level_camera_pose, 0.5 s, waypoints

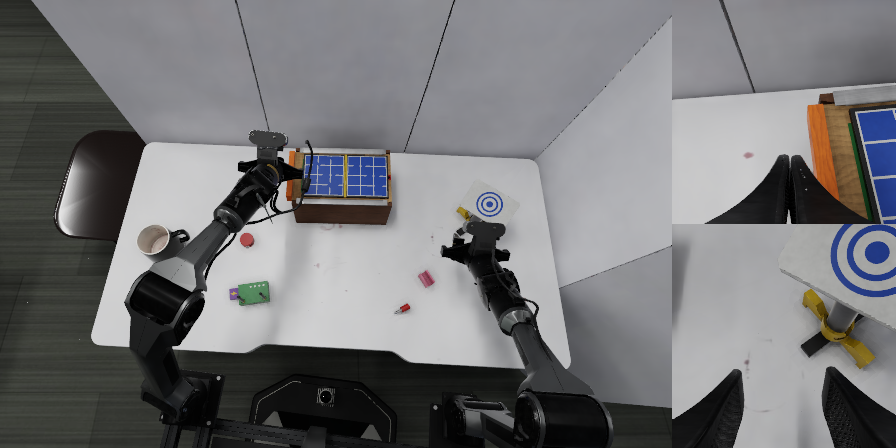R 308 850 306, 4 71 71, 100 1 -7, 43. L -143 801 484, 4 73 69, 99 5 -11, 0. Camera 996, 0 93 38, 100 0 0
R577712326504571571600501493043 L464700371504573569599505489000

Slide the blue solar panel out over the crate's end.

R577712326504570571600500494044 L476709371502580560600500498000
